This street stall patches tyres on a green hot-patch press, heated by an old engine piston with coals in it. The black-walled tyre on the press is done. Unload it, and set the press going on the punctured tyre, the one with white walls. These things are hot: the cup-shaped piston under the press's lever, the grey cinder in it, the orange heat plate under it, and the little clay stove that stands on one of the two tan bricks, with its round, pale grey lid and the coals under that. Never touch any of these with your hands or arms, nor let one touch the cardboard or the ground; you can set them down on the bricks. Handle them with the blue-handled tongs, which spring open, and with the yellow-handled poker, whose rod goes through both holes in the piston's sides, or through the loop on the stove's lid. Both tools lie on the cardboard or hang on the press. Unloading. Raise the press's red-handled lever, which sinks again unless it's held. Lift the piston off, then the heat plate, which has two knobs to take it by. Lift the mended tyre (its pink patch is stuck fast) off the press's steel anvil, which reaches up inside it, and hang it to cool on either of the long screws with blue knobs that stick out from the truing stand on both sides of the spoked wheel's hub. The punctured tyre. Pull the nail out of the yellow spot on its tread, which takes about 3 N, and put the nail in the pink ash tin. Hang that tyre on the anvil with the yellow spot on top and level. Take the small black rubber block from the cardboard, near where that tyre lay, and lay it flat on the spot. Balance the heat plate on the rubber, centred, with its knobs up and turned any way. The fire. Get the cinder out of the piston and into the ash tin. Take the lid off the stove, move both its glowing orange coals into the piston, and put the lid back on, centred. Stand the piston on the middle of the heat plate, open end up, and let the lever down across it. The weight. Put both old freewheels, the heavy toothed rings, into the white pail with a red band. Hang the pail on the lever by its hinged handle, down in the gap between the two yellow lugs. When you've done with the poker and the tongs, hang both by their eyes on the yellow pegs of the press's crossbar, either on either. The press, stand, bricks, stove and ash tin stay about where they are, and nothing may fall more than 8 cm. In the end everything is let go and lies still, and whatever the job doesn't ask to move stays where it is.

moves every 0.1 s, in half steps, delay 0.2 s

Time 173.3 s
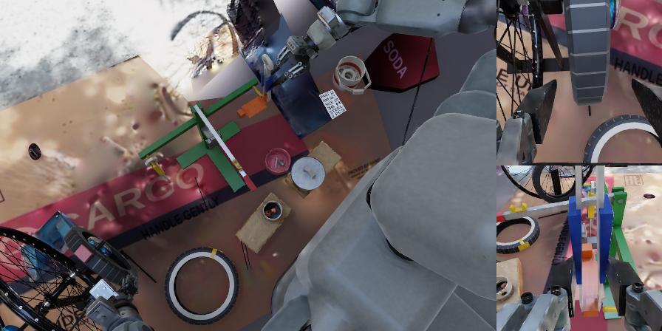C575 R512740372426547451445501584026e643670374 L410767241460583539569499573066e464628168

L550570493501520492500e514574458
L566582506501526489500e509586465
L579590524499534487500e501594477
L590596536497540487500e492598494
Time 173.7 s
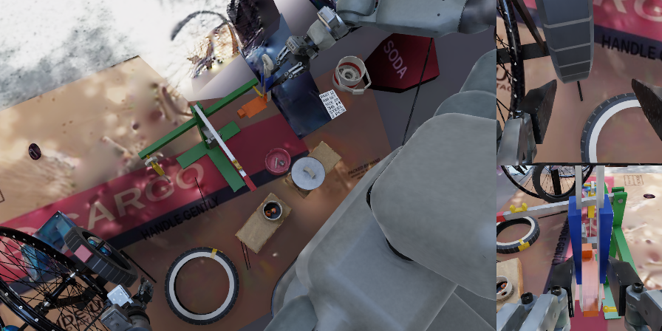C575 R512740372426547451445501584026e643670374 L420779239472585545579494561066e467642160

L597594548495544488500e482598510
L597592550494550490500e473592527
L593588549491556492500e463584543
L578580541486560499500e455572558
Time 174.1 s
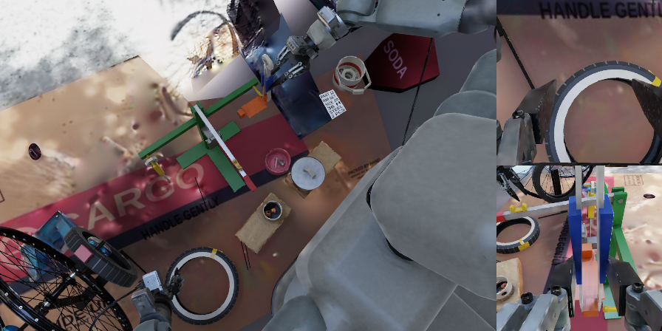C575 R512740372426547451445501584026e643670374 L441799247495588548593487533066e465661159

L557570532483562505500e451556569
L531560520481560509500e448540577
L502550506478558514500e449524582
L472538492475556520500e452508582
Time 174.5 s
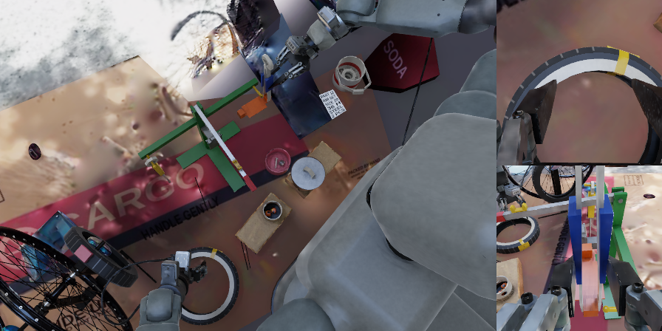C575 R512740372426547451445501584026e643670374 L458815255515592536599488490066e456675171

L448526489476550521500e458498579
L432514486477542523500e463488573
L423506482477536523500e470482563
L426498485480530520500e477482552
